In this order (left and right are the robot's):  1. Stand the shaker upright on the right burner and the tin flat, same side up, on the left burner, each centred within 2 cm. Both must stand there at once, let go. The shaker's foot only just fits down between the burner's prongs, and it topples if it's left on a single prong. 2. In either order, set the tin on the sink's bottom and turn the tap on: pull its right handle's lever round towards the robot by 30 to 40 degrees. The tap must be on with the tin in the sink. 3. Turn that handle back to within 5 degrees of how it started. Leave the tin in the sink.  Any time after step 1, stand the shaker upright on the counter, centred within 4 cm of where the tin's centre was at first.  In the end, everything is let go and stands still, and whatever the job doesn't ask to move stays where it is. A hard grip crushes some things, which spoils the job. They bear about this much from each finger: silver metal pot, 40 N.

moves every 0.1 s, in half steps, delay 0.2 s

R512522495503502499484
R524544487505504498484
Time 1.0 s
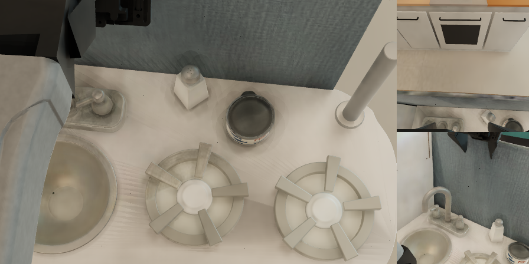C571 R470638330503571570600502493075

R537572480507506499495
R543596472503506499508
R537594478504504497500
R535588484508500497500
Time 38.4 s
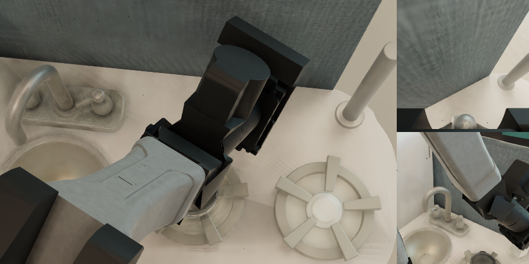C571 R513691319544566561581499442028

R506510514509506500490
R504504515509504500490
R503504513507502499490
R501506512507502499490
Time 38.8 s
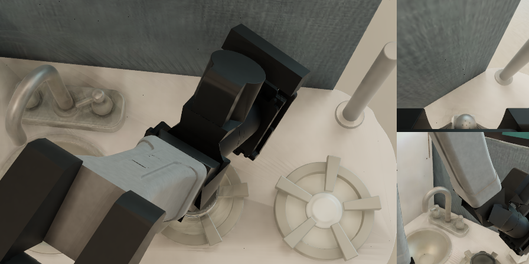C571 R514695319548566558578499437028

R501508512506502501490
R499510511
R499504511
R497504505
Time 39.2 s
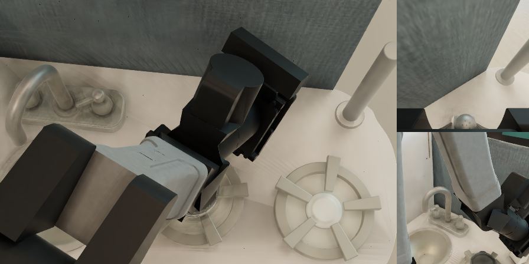C571 R515697320549565559577499437028

R495504502
R495504502
R495504502
R495504502
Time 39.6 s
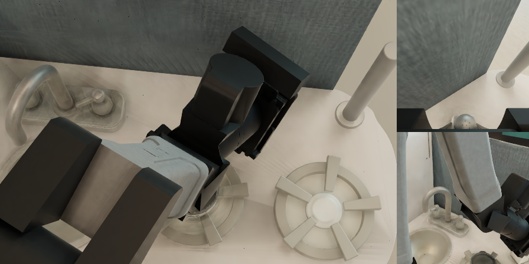C571 R515697321549563559577500436028

R495504502
R495504502
R496504500
R494504499
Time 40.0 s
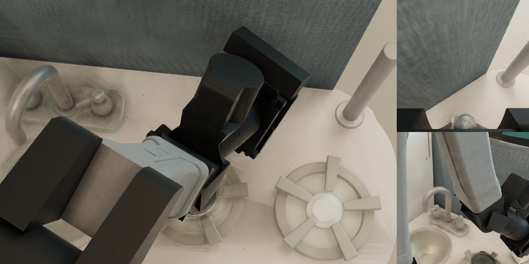C571 R515697321550563560577500436028

R494504499
R496504500
R496504500
R496504498
R496504498
R496502498
R497502496
R499502497
R499502497
R499502497
R499502497
hold
R499502497
R499502497
hold
R499502497497498501540
R499502497497498501540
R499502497498498499540
R505492507504500496524
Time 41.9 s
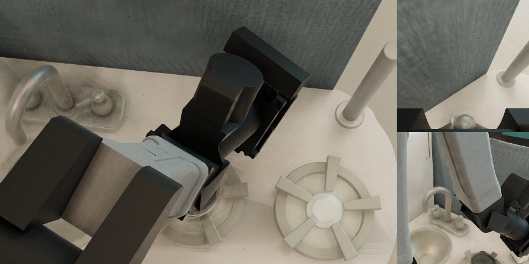C571 R515697320549564559577501436040

R510486512507500495500
R510486512507500495500
R509486513507500495500
R510486512507500495500
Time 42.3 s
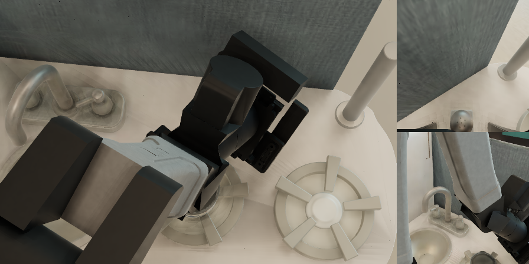C571 R514699319547567557577501436074

R508488511507500495500
R497472496504502496500
R486456479
R470442452500490500500
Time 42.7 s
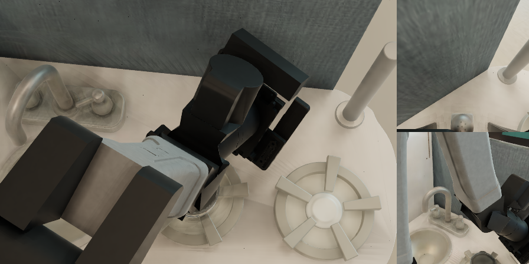C571 R514697320548565559577501436074

R457442429496478503500
R456470418488464505500
R457502412479456507500
R451524413475448510500
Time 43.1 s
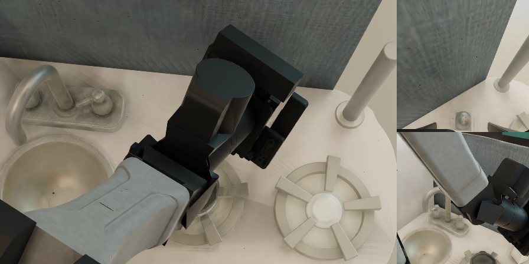C571 R513685317548557566580502440074

R442530418475442510500
R440524423478440509500
R439518430482438509500
R438514431484438510500
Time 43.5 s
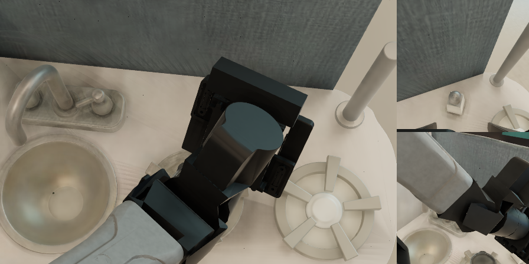C571 R512682306535561571590498457074

R439508434484436510500
R442498442489440508500
R446488451494442504500
R456488467496458503500
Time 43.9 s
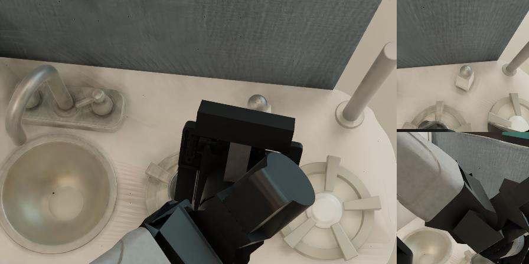C571 R507684295515567573598499481074

R453496472497466505500
R457498474497474505500
R464498473498480504500
R471496477498484504500
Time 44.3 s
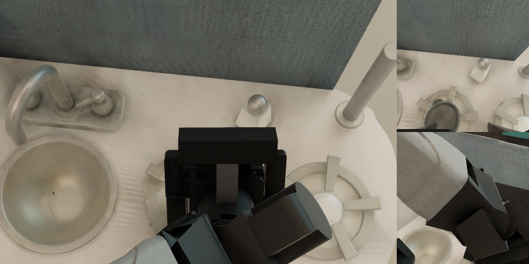C571 R502684290500568573600499501074

R475496483499488502500
R475498488501492503500
R477500488
R476504486
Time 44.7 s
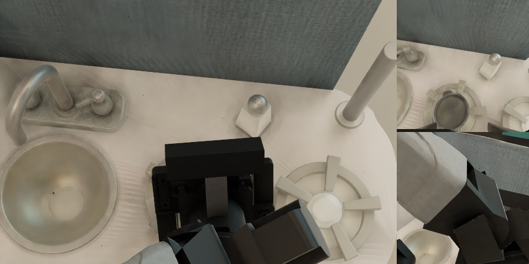C571 R499685287495569573600499508074

R470510483
R468512484496500507500
R471510486496500509500
R477506488496500507500
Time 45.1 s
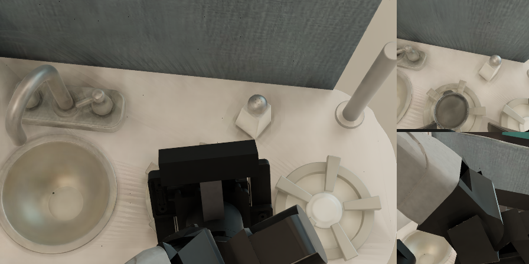C571 R499685287495568574600497509074

R478506489496502507500
R478506489496500507500
R478506489496502507500
R480508490496502509500
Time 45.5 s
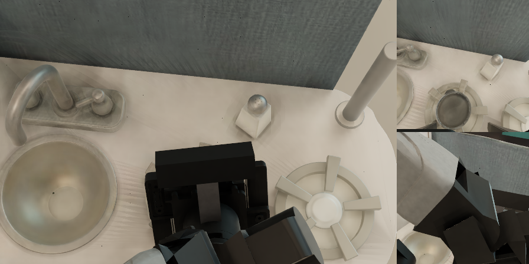C571 R498685286495568574600497509074

R484508492496500507500
R491504496
R496502498
hold
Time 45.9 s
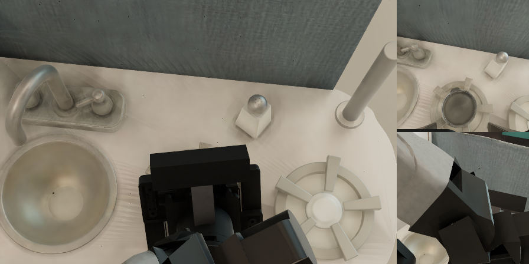C571 R496685285493568573600500509074

hold
hold
R500514513
R498524526
R502524528
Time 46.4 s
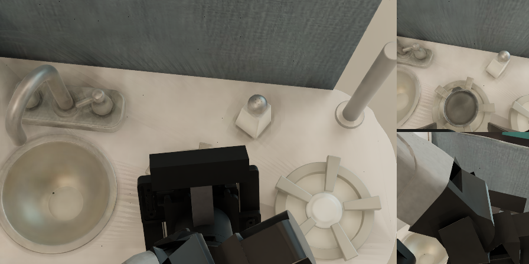C571 R495686285493569572600501509074

R514520529
R525516530504506493500
R525516530504506491500
R522514527504506491500
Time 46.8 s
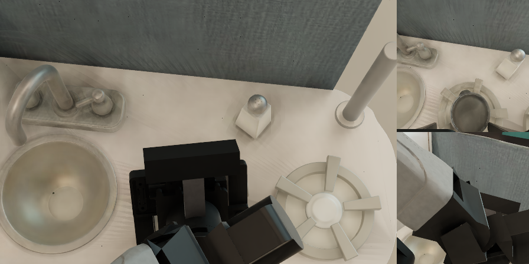C571 R492690288489569572599505511074

R522506522503504490500
R522504522503504490500
R522506522503504490500
R521510521502504492500
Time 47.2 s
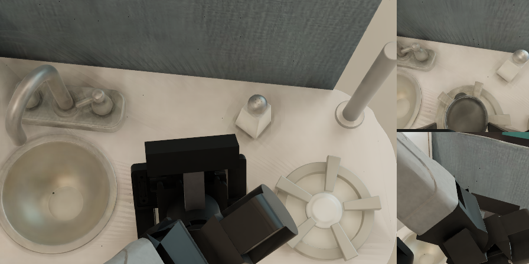C571 R492692290489569572599505510074

R519512521502504492500
R521506517502502492500
R520500514503502490500
R521496512503502490500
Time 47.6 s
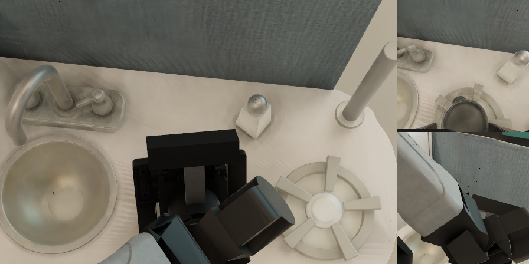C571 R492694292489569572599505510074

R519496512502502492500
R515498510504502493500
R515498510504502493500
R514498507501502494500
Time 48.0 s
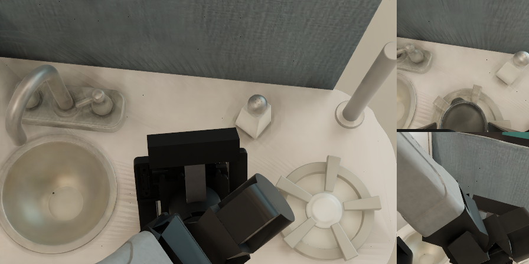C571 R493694293490569572599504510074

R509500504
R504500502
hold
hold
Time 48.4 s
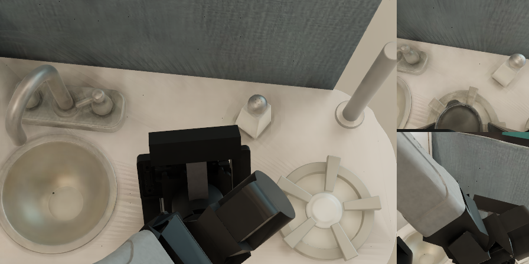C571 R494694293493568573600501509074

hold
hold
R502498501503500499494
R502498501503500499494
R502498501503500499488
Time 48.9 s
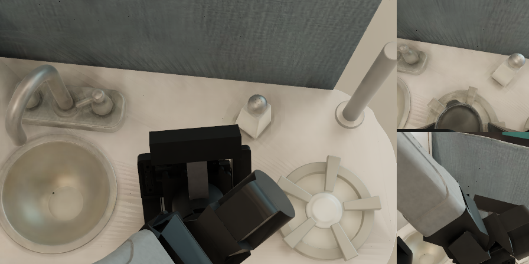C571 R494695293493569572600501509072

R500498500500500500488
R500498500500498500488
R500498500500500500489
R498498499500500500490
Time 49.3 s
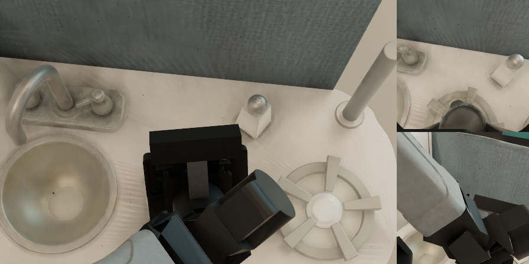C571 R495694294493568573600501509062

R498500499500500500494
R500500500500500500494
R494480495499496502494
R487462491498492504504
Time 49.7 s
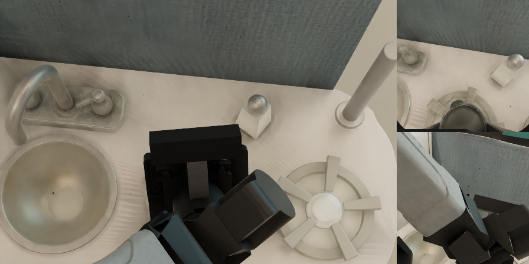C571 R495694294493568573600501509061

R470462489498478504500
R456468494499464502500
R437486491500454504500
R426496488499448506500
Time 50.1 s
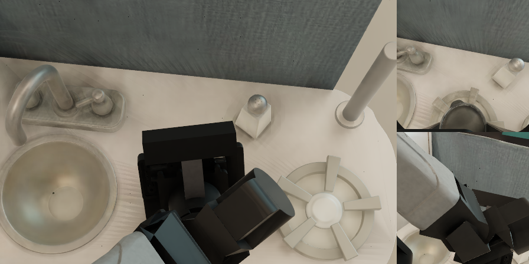C571 R493691293491569572599500513061

R422494490502444505500
R427492495503442504500
R430490497505442503500
R432490498505442503500
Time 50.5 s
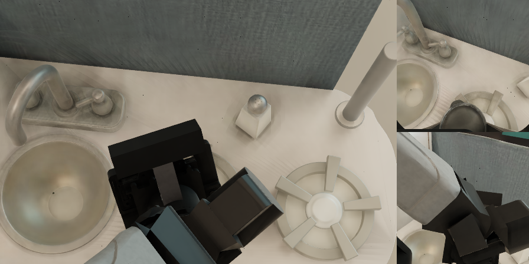C571 R484691290474570567594501535061

R433490496504444504500
R434490494504446504500
R437490496504450504500
R439490497504454504500
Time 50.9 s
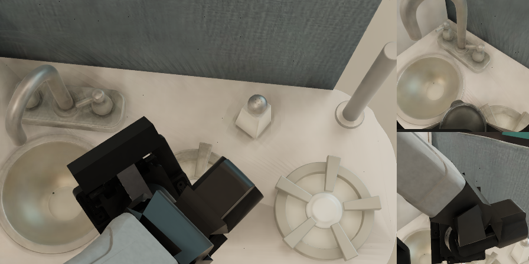C571 R475692288457570557580501560061

R437496500504456504500
R436500504504460504500
R432516511504470506500
R431532517504482506500
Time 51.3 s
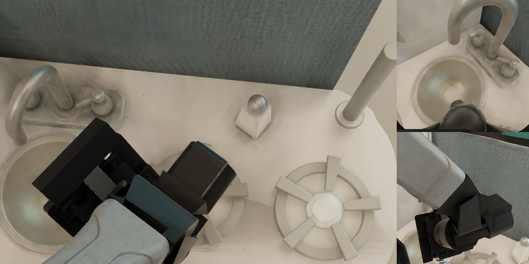C571 R466692287444569545563501577061

R444552519502494505500
R460560522502504505500
R479556534505510503500
R486548542509510500500
